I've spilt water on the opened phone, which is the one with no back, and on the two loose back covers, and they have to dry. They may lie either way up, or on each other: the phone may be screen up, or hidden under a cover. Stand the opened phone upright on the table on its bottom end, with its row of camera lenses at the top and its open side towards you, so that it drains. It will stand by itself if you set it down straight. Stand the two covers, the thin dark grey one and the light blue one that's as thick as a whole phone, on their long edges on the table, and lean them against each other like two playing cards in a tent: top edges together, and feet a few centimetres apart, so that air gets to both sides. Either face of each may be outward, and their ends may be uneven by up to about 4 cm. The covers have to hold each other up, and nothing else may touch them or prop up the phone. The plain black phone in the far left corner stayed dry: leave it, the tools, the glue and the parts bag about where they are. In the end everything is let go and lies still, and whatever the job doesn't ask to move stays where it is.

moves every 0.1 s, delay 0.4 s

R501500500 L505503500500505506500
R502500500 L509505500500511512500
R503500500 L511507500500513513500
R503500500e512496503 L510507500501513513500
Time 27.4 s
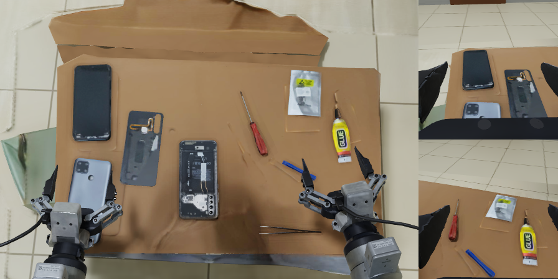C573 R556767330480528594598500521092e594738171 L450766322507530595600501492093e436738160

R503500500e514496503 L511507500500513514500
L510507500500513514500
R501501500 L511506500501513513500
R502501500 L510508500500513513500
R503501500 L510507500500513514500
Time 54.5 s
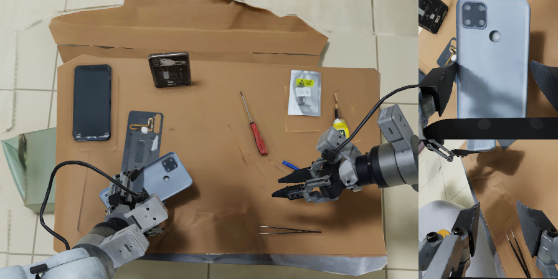C573 R532771313418557496536557574037e645698247 L480784318531569565549548427074e377697241

Re501490505 L521497501509515505490e506496518
L523496501509516505490
L522498501509515505490
L523496502509515504490
L512498502505509503490
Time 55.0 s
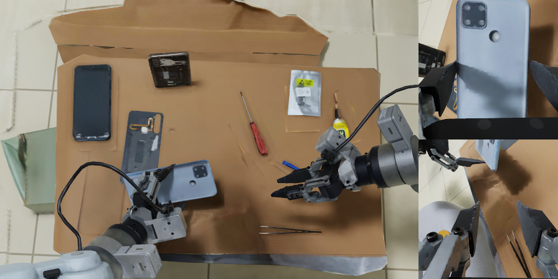C573 R532771313418557496536557574037e645696248 L492783317544561566523563426074e379696247

L510498503505508503490
Re500492504 L514497502506510503490
Re500492505 L514497502506509502490
L507498502504505502490
L506500501502504502490
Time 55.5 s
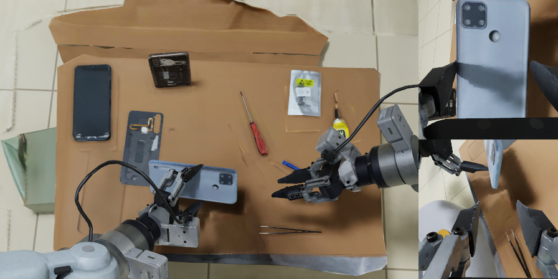C573 R532771313418557496536557574037e645695249 L502781317556556561499575433074e382695254

L508498502503505502490
L508497502504505501490
L507498502503505501490
L507499502503505502490
Re500493504 L508498503504505502490
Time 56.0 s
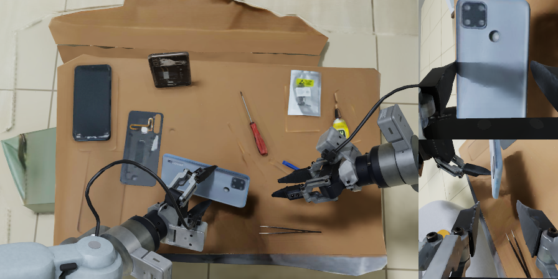C573 R532771312418557496536557574037e645693249 L507781317561554558489579439074e384694257

Re500493504 L505499501502503501490
L501499502e499502498
L500499502e499502497
hold
hold
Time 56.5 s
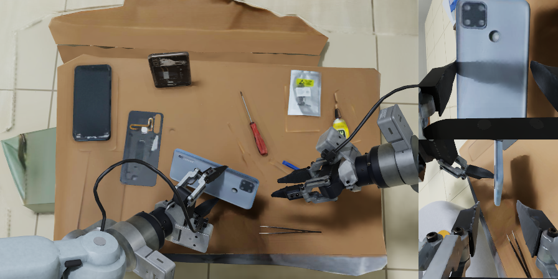C573 R532771313418557496536557574037e645692250 L510780317564552556483581444074e385694260

hold
hold
hold
R492505500
R483509501
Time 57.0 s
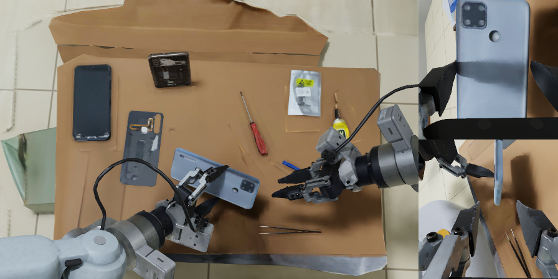C573 R532771313418557496536557574037e645692251 L510780317564552556482581444074e385694259

R486506498
R488506498
R488508499
R486507498
R492504498
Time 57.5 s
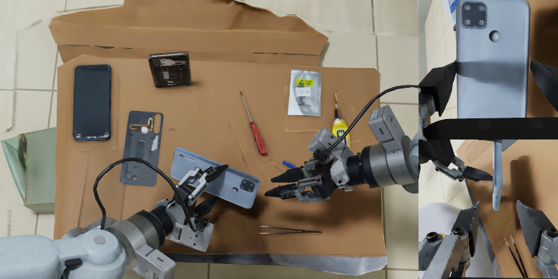C573 R529773313418557496536557574036e644693252 L510780317564552556482581444074e385694259

R493503499e498497507
R493504499e498496508
R493504499
R493504499
R492503500
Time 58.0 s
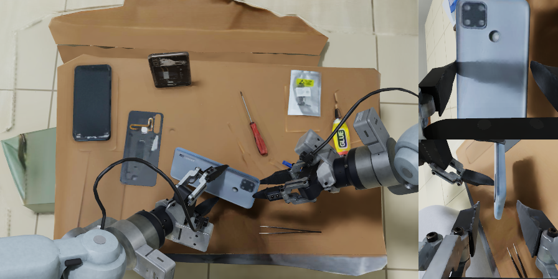C573 R524776313418557496536557574036e642696256 L510780317564552556482581445074e385694259

R492504499
R495503499
R498501498499500500464
R499500499499500500464e500496503
R499501499500500500475e500496503
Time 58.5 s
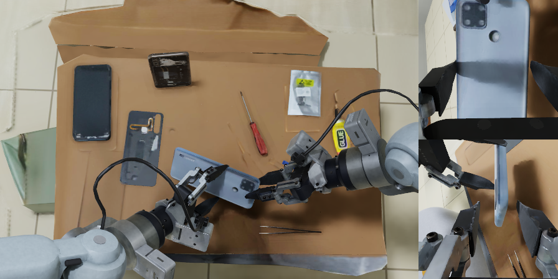C573 R520777313418557496536557574036e641696258 L510780317564552556482581445074e385694259

R499500499500500500492
R499499498500500500492
R499499498500500501492
hold
hold
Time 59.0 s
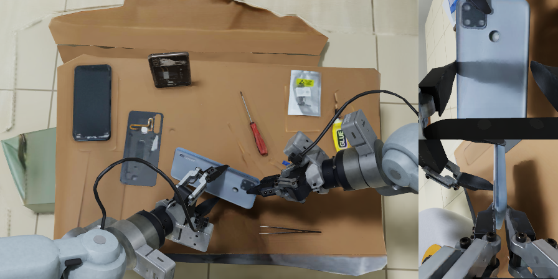C573 R520778313418557496536557574009e641696259 L510780317564552556482581445075e385694259

hold
hold
L500500500500500500516
L500500500500500500516
L500500500500500500513
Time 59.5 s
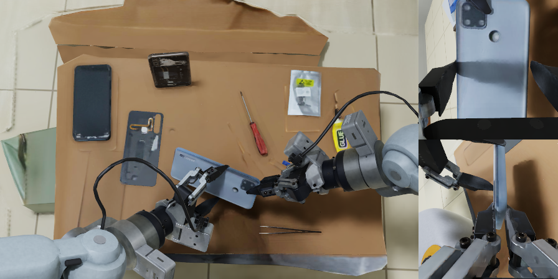C573 R520778313418557497536557574009e641696259 L510780317564552556482581445075e385694259

R501501503 L501500500500500500505
R501501503
R501501502
R501501502
hold
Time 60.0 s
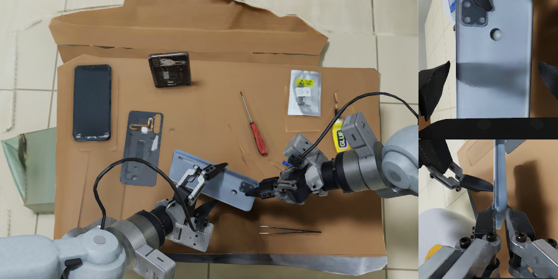C573 R520778312417556496535558574009e641696259 L510780317564552556482581444089e384694259

L494491489500501500500
L486483479500502501500
L490488482
L484495494498507506500
L471501502498512512500
R503503507506494499492 L462499512500512514500
R506507513512489499492e494497514 L462502510498512515500
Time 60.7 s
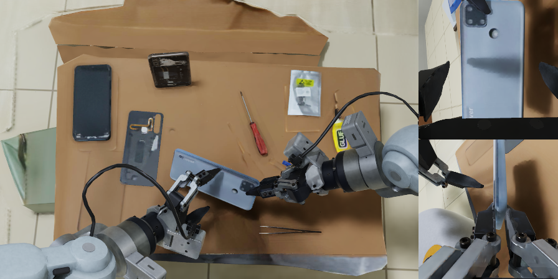C573 R520778313417556496536557574009e641696259 L507776313564553555481581445089e381690254

R507508518514489499492e493498515 L463502512499512515500
R509510516514488498492 L464502512499512514500e497491492
R507509516514488499492 L467505513498512514500e500494499
R507509517513489499492 L471505516499511514500
R508510516513489499492 L477507517499512515500
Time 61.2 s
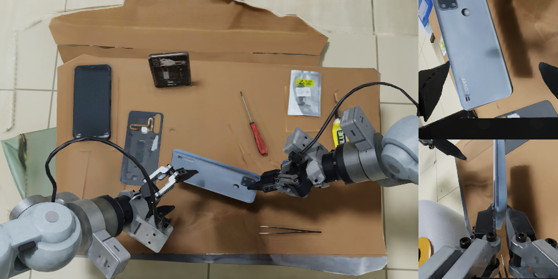C573 R522780317419558494526545586009e639695263 L490777314561570537449570451089e377679249

R508509517514488499492 L481509517499513515500
R508510516514488498492 L485511519499513514500
R508510517514488499492 L488514520498513514500
R505516510508493499492 L490516520498512515500
R504523505503498499492 L491516521499512515500
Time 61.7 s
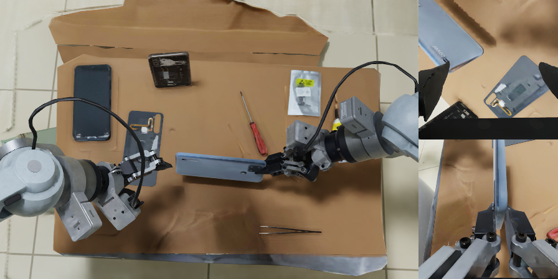C573 R525784325421561492507522597009e635696268 L478780319548585522424553462089e379674253

R502517499 L492516521498513514500
R502508498e499507499 L492516521498513515500e531503534
L493509515500507509500e517503518
L496509511499505507500
L494512510498507509500
